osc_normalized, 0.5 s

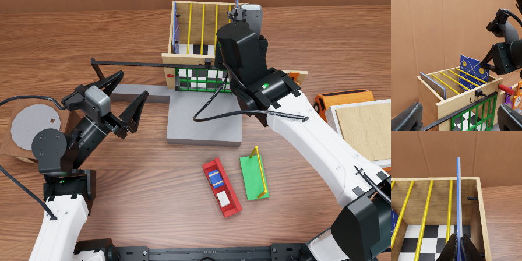R 472 -69 265, 88 -4 -47, -6 -100 -3, 4. L 331 155 303, 75 -65 11, -65 -76 1, 60. Camera 32 31 893, 33 0 -94, -2 -100 0

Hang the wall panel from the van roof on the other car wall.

[0.000, 0.009, -0.078, -0.003, 0.006, 0.015, 1.00, 0.000, 0.000, 0.000, 0.000, 0.000, 0.000, -0.28]
